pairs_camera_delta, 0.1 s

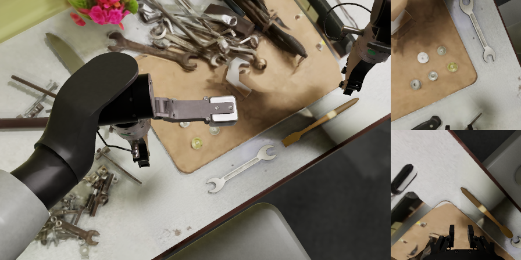R 282 -99 903, 0 25 97, -24 94 -24, 22. L -93 23 866, 2 25 97, 12 96 -25, 30. Camera 941, 0 -25 -97

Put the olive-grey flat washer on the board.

R: position x=+0 y=+0 z=+0 rotation rx=+0.0 ry=-0.1 rz=+0.0 | L: position x=-7 y=+2 z=-3 rotation rx=+0.0 ry=+0.0 rz=+0.2 grip=+1
